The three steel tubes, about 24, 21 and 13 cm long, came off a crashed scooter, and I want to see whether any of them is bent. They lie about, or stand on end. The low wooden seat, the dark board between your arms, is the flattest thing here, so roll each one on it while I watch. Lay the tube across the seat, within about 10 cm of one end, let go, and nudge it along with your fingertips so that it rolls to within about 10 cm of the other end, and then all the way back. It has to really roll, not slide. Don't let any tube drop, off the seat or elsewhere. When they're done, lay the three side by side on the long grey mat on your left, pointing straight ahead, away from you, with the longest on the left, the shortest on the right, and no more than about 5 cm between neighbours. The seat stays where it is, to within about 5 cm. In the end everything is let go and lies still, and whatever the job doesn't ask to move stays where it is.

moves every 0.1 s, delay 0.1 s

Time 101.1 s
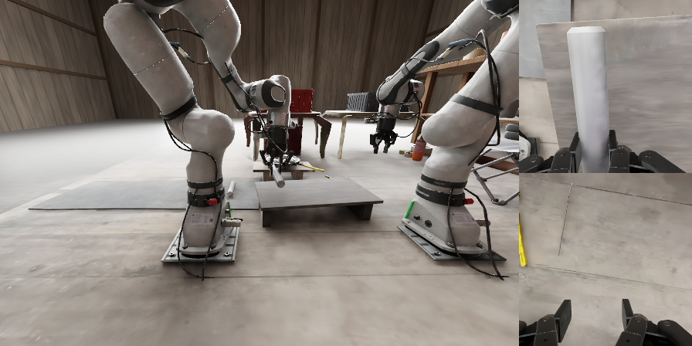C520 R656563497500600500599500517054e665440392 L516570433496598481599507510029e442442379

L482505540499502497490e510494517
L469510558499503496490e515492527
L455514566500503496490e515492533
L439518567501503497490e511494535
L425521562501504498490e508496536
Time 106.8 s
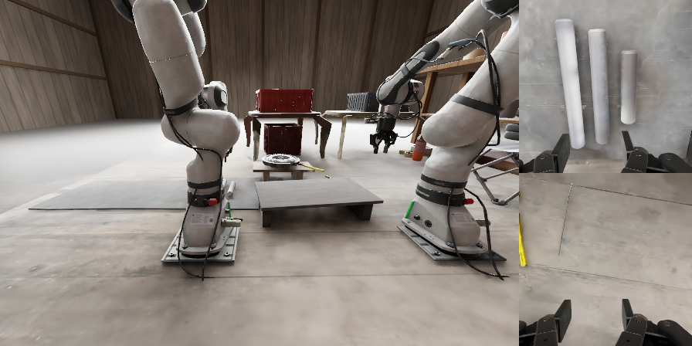C520 R656563497500600500599500517054e665440392 L451571479499598481600502501054e442440391

hold
hold
hold
hold
hold
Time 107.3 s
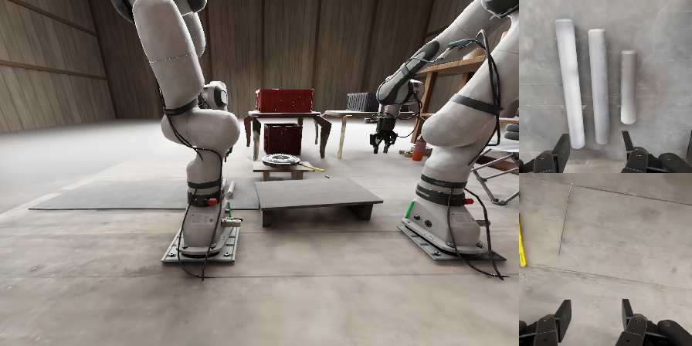C520 R656563497500600500599500517054e665440392 L451571479499598481600502501054e442440391

done
